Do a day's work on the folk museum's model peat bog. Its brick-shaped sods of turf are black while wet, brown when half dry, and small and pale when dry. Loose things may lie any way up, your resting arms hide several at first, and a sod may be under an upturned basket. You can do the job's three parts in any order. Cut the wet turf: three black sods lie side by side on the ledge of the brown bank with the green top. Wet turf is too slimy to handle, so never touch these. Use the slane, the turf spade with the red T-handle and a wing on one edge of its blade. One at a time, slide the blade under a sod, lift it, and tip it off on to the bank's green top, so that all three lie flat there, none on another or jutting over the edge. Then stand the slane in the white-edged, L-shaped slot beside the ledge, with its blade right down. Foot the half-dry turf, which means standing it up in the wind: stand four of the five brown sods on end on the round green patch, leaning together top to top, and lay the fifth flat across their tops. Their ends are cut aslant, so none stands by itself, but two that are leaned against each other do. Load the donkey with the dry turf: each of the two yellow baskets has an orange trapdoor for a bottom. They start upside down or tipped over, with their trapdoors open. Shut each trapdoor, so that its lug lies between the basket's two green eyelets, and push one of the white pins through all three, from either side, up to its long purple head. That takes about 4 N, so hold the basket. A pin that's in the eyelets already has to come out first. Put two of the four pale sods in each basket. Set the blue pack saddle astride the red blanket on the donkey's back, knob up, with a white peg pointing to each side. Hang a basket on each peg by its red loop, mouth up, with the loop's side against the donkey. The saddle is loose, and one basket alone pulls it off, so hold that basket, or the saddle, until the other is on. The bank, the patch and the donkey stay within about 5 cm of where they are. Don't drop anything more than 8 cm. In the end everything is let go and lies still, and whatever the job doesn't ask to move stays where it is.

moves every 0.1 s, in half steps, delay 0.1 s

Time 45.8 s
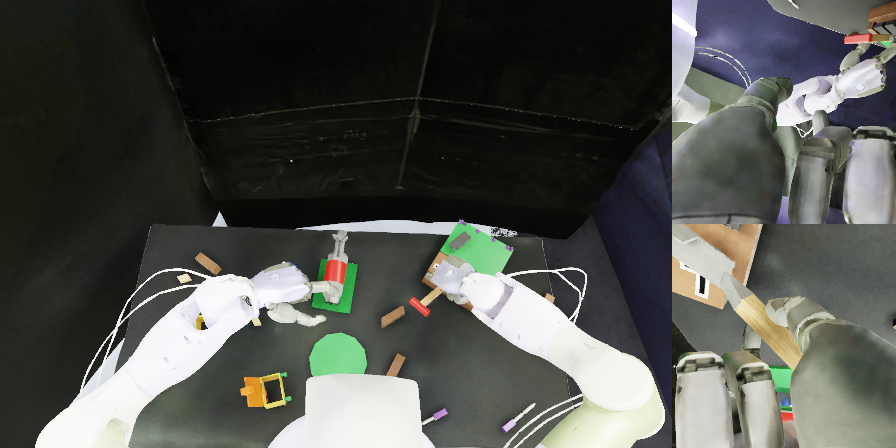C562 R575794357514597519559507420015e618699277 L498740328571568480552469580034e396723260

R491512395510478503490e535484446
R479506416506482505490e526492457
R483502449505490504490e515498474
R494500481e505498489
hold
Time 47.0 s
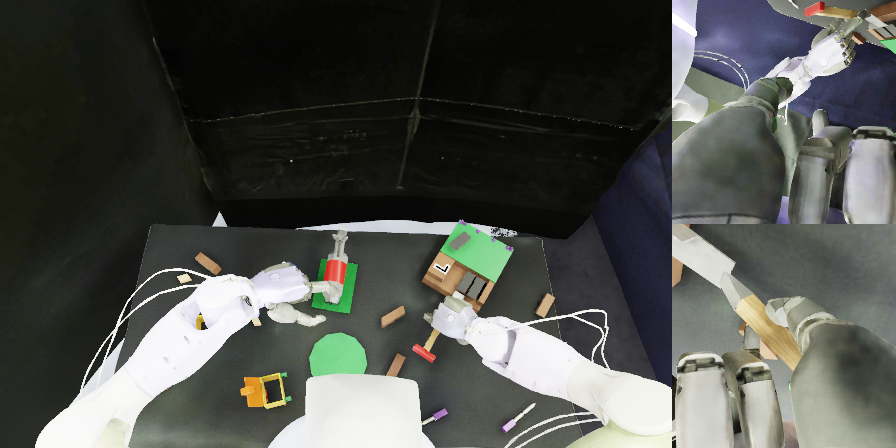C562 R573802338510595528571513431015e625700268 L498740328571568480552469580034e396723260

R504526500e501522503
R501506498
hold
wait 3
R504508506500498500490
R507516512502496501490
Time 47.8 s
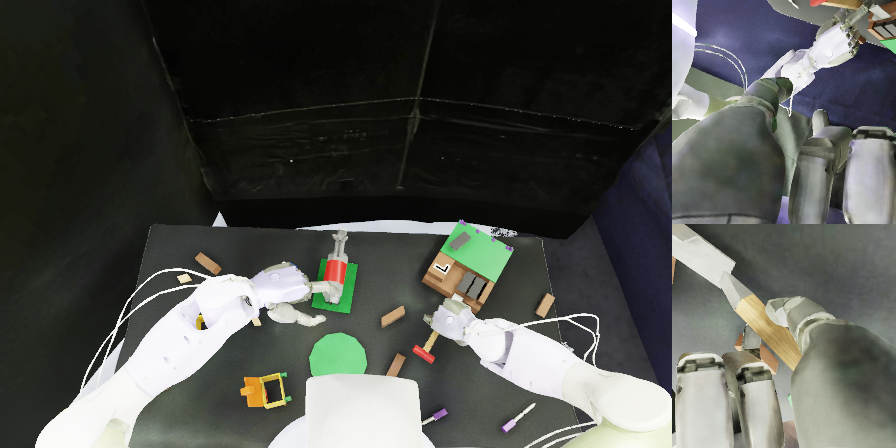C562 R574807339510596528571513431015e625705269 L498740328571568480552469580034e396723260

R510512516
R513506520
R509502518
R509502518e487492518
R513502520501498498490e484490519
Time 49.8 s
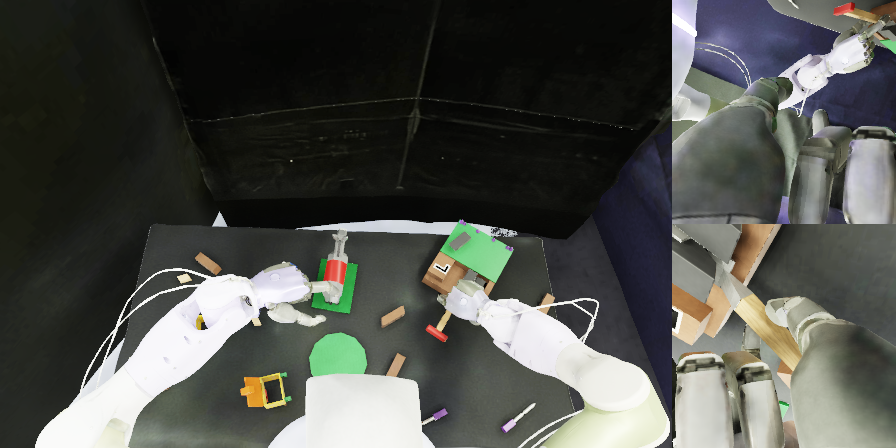C562 R584806354510592537573518434014e621705276 L498740328571568480552469580034e396723260

R500470500505500503490
R500480500505500503490
R500492500
hold
hold
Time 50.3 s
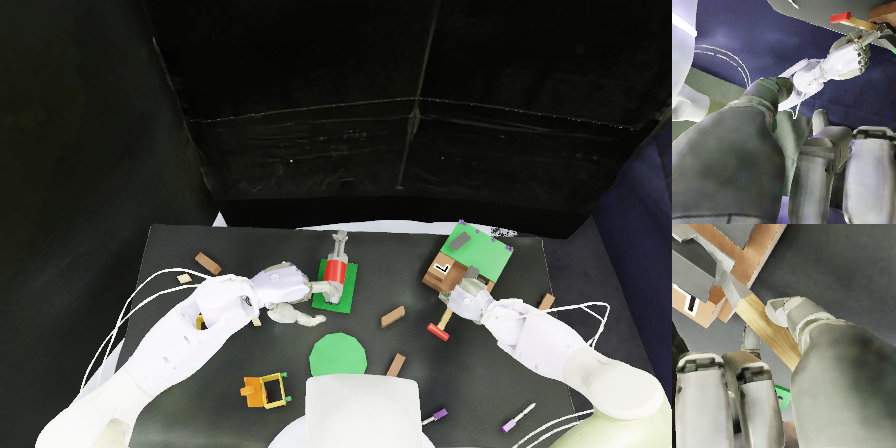C562 R584802354508591540573522435014e622703273 L498740328571568480552469580034e396723260

hold
R501498512497506501490
R502496523496510503490
R499496529496512505490
R498496526494512504490
R498496526494510504490
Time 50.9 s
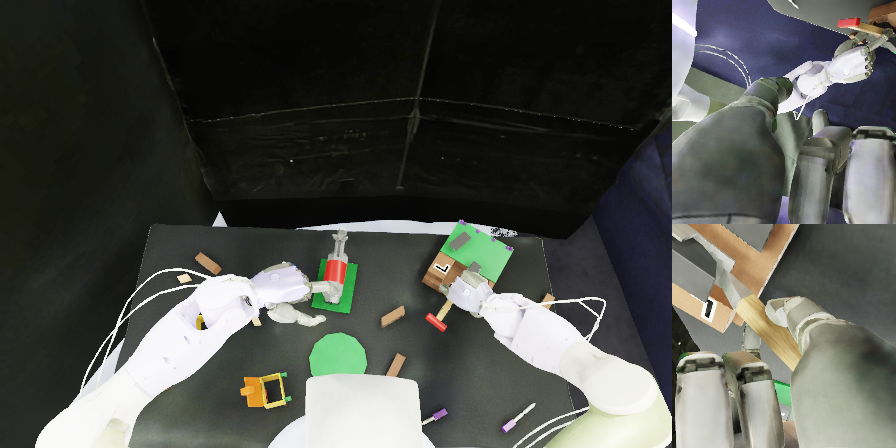C562 R584801359509592537567522429014e621703276 L498740328571568480552469580034e396723260

R500496522496508503490
R498498521496510503490
R498498526494512504490
R499496529494512504490
R498496526496510503490
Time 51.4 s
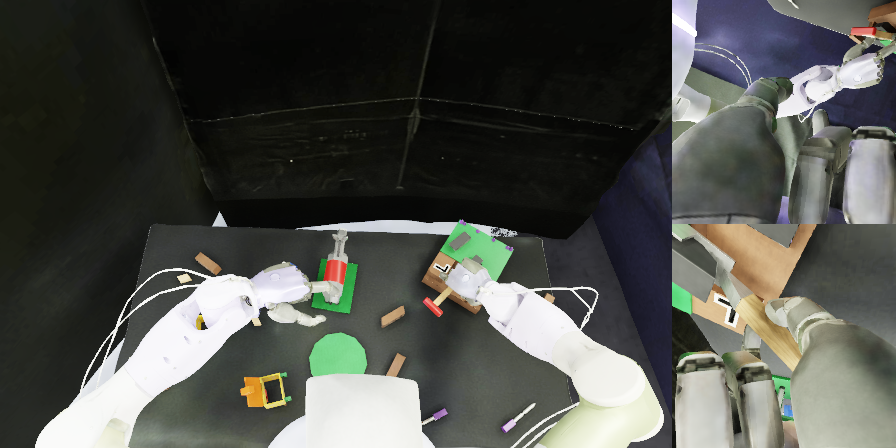C562 R584799365510594532558521421014e617704279 L498740328571568480552469580034e396723260

R498496526496510503490
R500498522496510503490
R498498521496510505490
R499498524494510504490
R498496528494510504490
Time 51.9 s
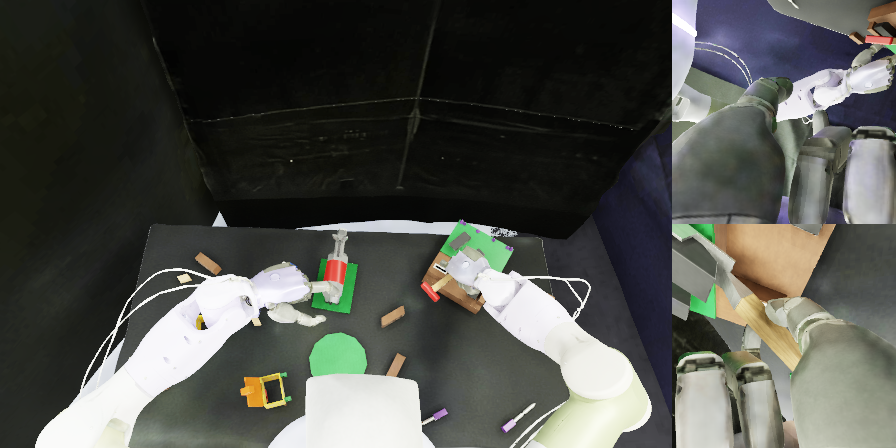C562 R584798372510596528549519415014e614705283 L498740328571568480552469580034e396723260

R498496528496512505490
R498496526496512505490
R498498521495510502490
R504490515488504510490
R507482512481500520490
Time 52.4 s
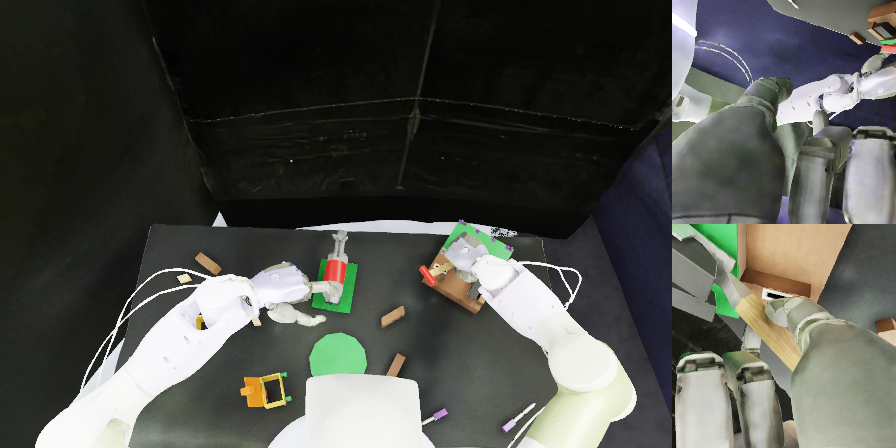C562 R584797379508597521540516410014e610707286 L498740328571568480552469580034e396723260

R510480512480500523490
R507482508480498523490
R502486501482498518490
R493488496487500514490
R482494491494500508490
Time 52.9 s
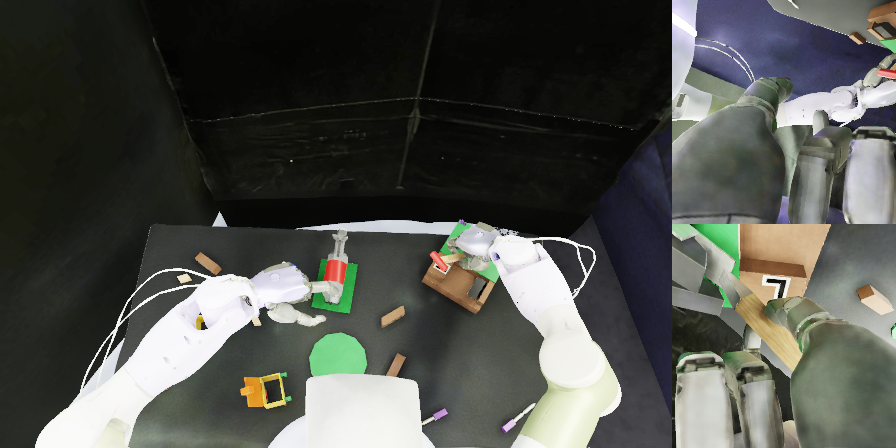C562 R586792381489599504538508408014e608711288 L498740328571568480552469580034e396723260

R478498487
R487498491
R488500492
R484502488
R484500488
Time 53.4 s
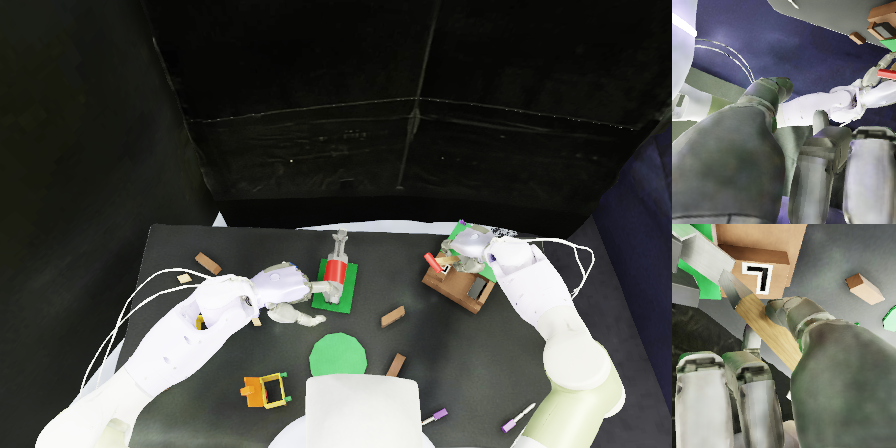C562 R581792378487599503538508408014e609709288 L498740328571568480552469580034e396723260

R485498490501500498490
R485500490
R487500491
R488500492501500498490
R492500494
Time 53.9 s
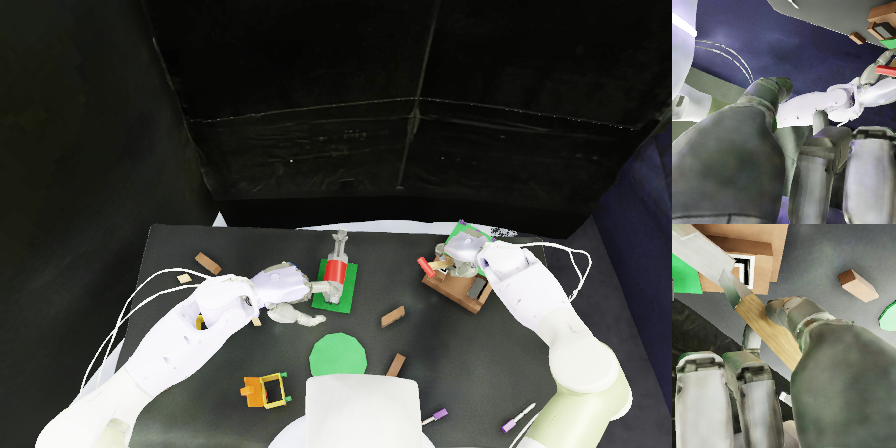C562 R577792375488599503538508408014e610707286 L498740328571568480552469580034e396723260

R494496495502500496490
R493496496
R491494496502500496490
R492496494
R493496496
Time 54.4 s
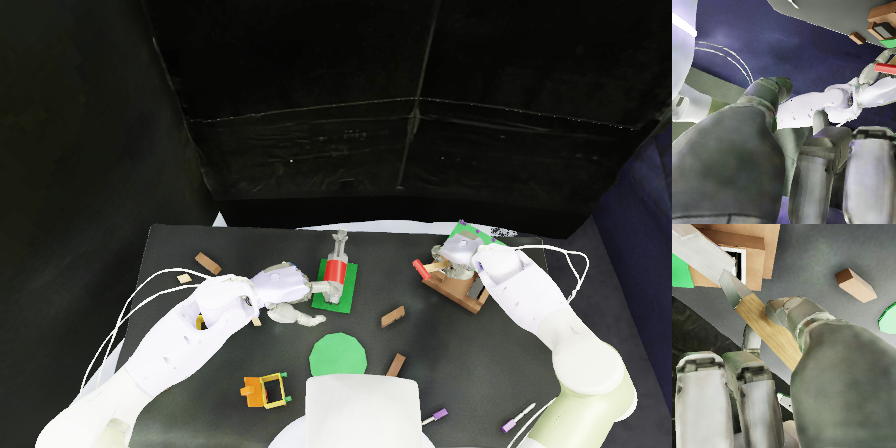C562 R575791374491599505539508408014e611705285 L498740328571568480552469580034e396723260

R495498496501500498490
R495498496502500496490
R495496497
R495496497501500498490
R495498496
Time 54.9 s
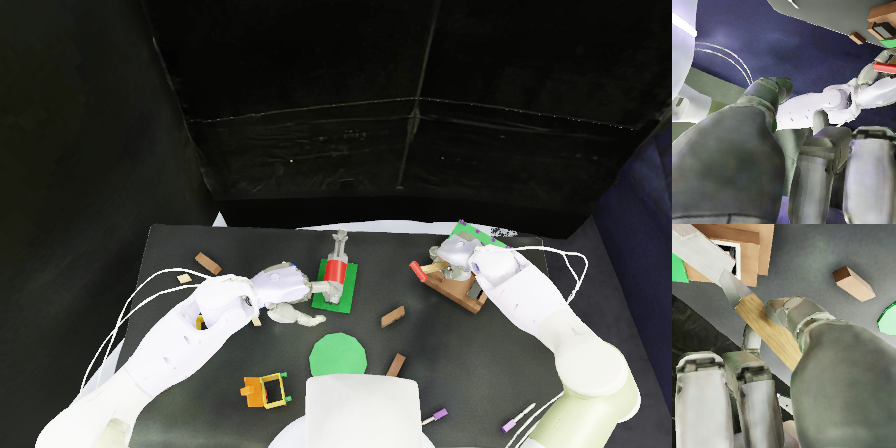C562 R573790373493600506539508408014e612704285 L498740328571568480552469580034e396723260

R495498496502500496490
R495498497
R493496496
R494496495501500498490
R495498496
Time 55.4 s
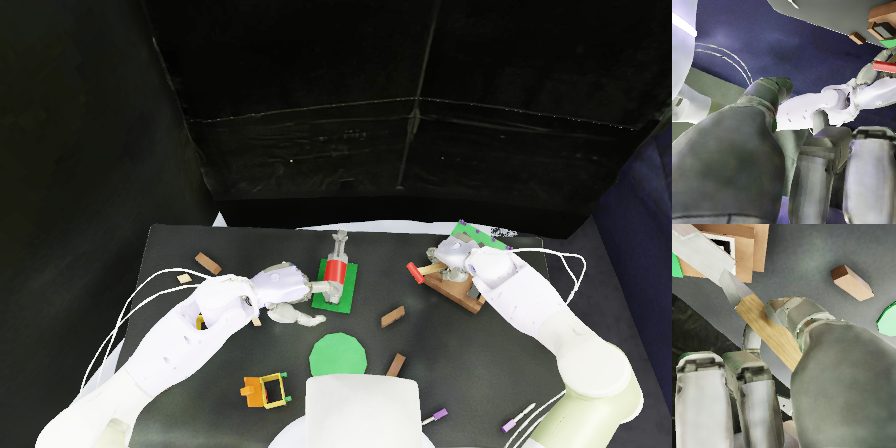C562 R572789372495600507539508408014e612703284 L498740328571568480552469580034e396723260

R496498498501500498490
hold
hold
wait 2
R505502494502498496490e504496495
R523510476506492487490e512486486
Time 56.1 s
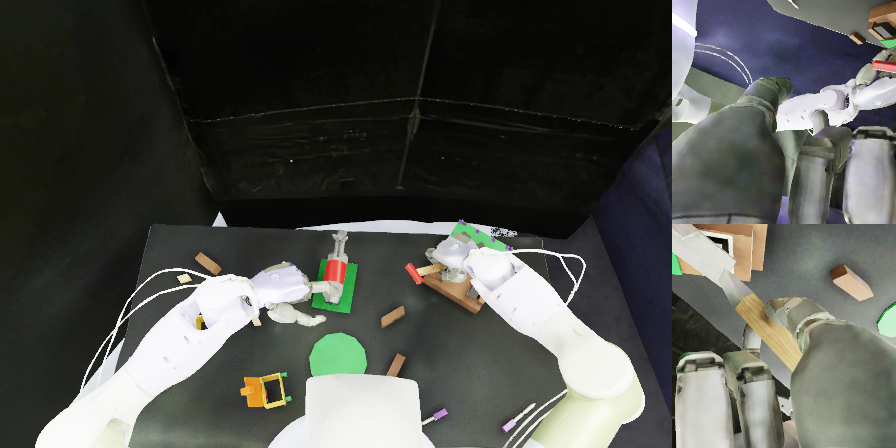C562 R571789371496600508540509409014e613701283 L498740328571568480552469580034e396723260

R543516454512482479490e521472475
R550518431515474474490e527464462
R544520410516470477490e532464453
R529520396514468485490e533468447
R510518389510470494490e530474448
